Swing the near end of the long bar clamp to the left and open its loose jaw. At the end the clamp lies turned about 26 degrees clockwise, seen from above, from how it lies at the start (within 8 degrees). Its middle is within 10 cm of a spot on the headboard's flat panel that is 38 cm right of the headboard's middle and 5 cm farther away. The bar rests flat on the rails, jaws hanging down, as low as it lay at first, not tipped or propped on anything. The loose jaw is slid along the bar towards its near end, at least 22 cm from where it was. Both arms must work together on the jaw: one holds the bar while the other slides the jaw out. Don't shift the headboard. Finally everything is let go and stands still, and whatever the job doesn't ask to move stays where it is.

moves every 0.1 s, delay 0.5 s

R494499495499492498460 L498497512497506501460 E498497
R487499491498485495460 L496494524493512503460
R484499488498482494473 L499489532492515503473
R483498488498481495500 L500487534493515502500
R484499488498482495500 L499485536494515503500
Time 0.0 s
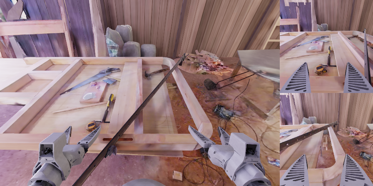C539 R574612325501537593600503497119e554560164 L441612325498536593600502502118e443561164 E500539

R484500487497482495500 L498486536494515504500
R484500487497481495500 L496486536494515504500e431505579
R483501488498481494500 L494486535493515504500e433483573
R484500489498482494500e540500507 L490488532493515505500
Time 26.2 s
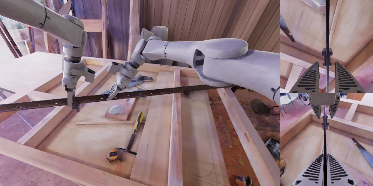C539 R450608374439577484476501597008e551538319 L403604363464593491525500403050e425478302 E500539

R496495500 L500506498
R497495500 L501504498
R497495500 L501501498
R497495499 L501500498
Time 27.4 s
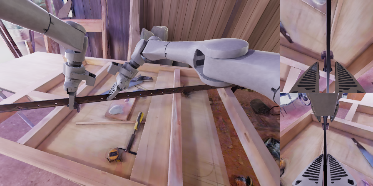C539 R450608374439577484476501597008e551538319 L403609362464593491525500403050e426480303 E500539

R497495500
R497495500
R497495500 L500499498501499500495
R497495500 L500499497501499500495
R497495499 L500498498500500500493
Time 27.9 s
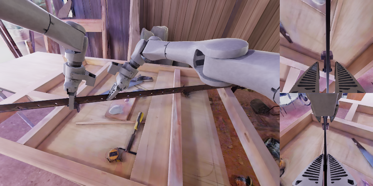C539 R450608374439577484476501597008e551538319 L403609362464593491525500403050e426480303 E500539

R497495499 L500497500500500500493
R497495500 L500497501501500500493
R497495500 L500498501501500500493
R497495500 L500498500500500500493
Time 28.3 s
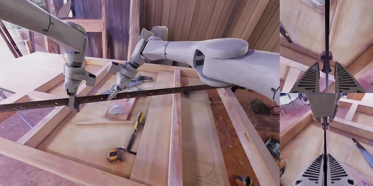C539 R450608374439577484476501597008e551538319 L403609362464593491526500403048e426480303 E500539

R497495500 L500498500500500500493
R497495500 L501498499500500500493
R497495500 L501499499500500500493
R496495501 L500499499500500500495
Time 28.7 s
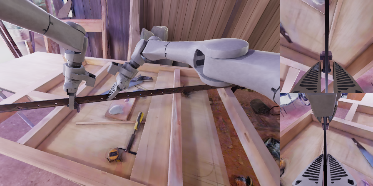C539 R450608374439577484476501597008e551538319 L403609362465593491526500403037e426480303 E500539

R496495501 L500499499500500500495
R497495501 L500499499500500499507
R497495500
R496495500
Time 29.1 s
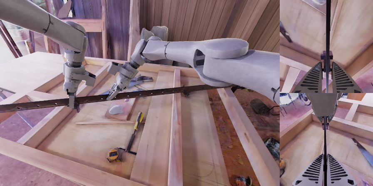C539 R450608374439577483476502597008e551538319 L403609362464593491526500404030e426480303 E500539

R497495501 L489498496
R497495501 L478497494
R497495501 L467496491
R497495501 L463496490
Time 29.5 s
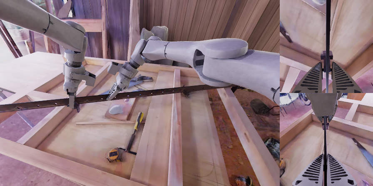C539 R450608374439577483476502597008e551538319 L403609362465593491526500404030e426480303 E500539

R497495501 L465496491
R497494501 L465497491
R497494501 L464497491e474502484
R497495501 L463496491e472503482
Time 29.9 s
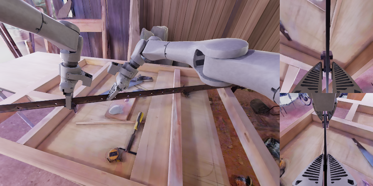C539 R450608374439577483476502597008e551538319 L398609360465593490526500403030e423479301 E500539

R497494501 L477498493
R497494500 L476498493
R497495500 L468497491
R497494501 L462497490
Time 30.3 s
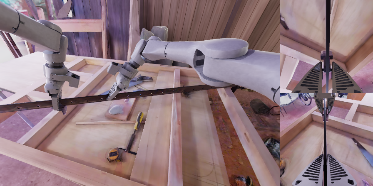C539 R450608374439577484476501597008e551538319 L384608357465593490526500403030e415478297 E500539

R497494501e502493500 L476497494e481506486
R497494501e502493500 L477497494e480508485
R497493502 L468497493
R497494501 L462497491
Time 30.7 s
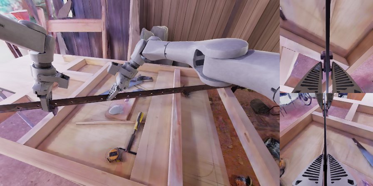C539 R450608374439577484476502597008e551538319 L373607354465593490526500403030e408480292 E500539

R497494501 L475497494
R497494501 L475498494e485508486
R497495501 L467499492e481512484
R497496501 L465501491
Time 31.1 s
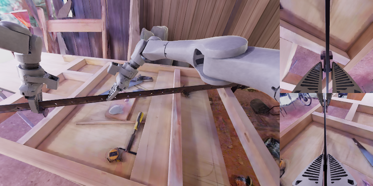C539 R450608374438577483476502597008e551537319 L364606351466593490526499403030e402482288 E500539

R497500501 L466507491
R497504500501500500493 L464512490501500499500
R497503499 L475511491e486516489
R497508499502499499493 L483519493e487520492
